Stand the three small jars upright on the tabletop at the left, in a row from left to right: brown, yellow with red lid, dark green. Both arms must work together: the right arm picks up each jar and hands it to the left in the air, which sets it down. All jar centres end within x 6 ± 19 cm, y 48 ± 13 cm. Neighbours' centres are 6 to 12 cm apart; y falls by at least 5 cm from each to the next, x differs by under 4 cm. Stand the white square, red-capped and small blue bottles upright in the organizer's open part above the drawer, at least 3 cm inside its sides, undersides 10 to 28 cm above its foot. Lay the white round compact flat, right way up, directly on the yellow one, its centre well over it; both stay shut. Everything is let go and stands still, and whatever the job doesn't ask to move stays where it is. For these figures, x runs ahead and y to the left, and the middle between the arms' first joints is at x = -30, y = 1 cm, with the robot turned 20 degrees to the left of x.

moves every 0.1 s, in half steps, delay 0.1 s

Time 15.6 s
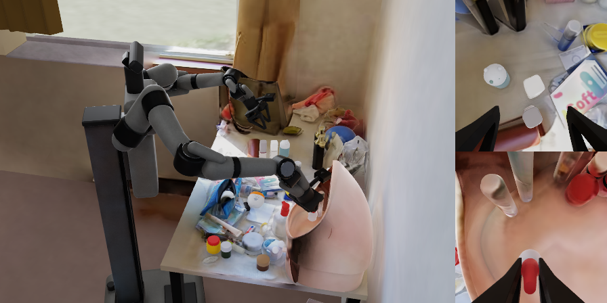C534 R570775568542585533563500422015e470703538 L538775703559577478467498406063e430738728

R513510508 L510498497503496505500
R509512509 L509498495503498505494
R509514505 L508500497503498505494
R509514505 L507502497503498505500
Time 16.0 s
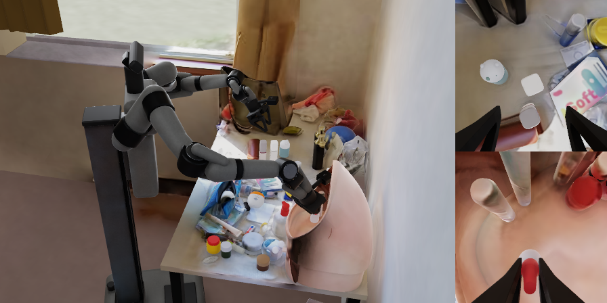C534 R572778569541585533563500422015e473705540 L539778702555581480469498405061e435739726

R507514507 L507500495503498505500
R507510507 L507500497503498505500
R507510505 L508498497
R507508505 L508498497502498502500
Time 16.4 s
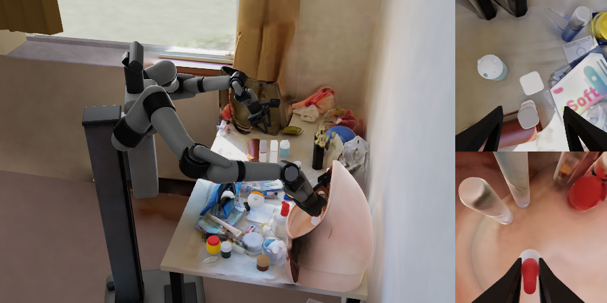C534 R574782570541585533563500422015e474707542 L539780701551584483471499404057e438740724

R505508505 L506498499
R505508505 L507496497502498502500
R505508505 L506496499
R506506503 L507496497502498502500
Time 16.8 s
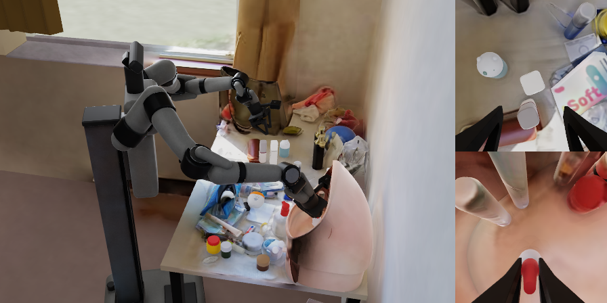C534 R574783570541585533563500422015e475709542 L539781701549586485473499404057e439741723

R503506505 L507496497
R502506502 L507496497502500500500e510488501
R502508502 L507498497502500502500e510486501
R502510502 L506496499
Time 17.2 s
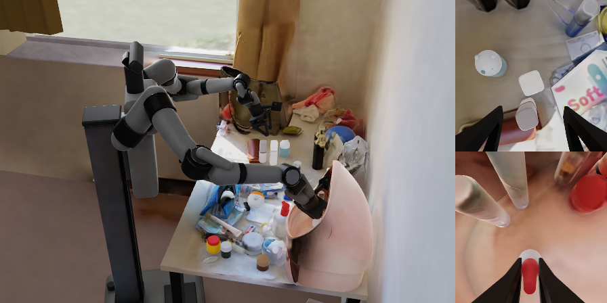C534 R575785570541585534563500422015e475710543 L540783700547587487473500404057e441741722

R502510502 L508492501500498500500
R504508503 L507494495500498500500
R504506501 L505494493
R502502502 L505492493
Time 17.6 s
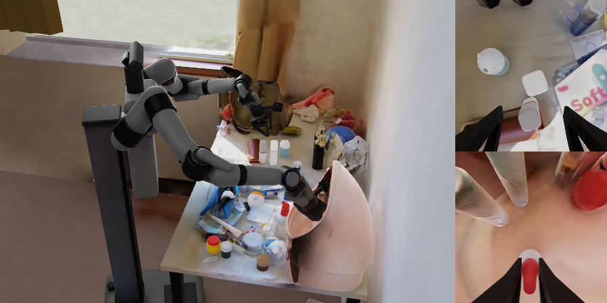C534 R575787570541585533563500422015e476711543 L540784701546588489475501403057e442741721

R501500504 L503492494
R502498502 L503492496
R502498502 L503492496
R502498502 L503494496
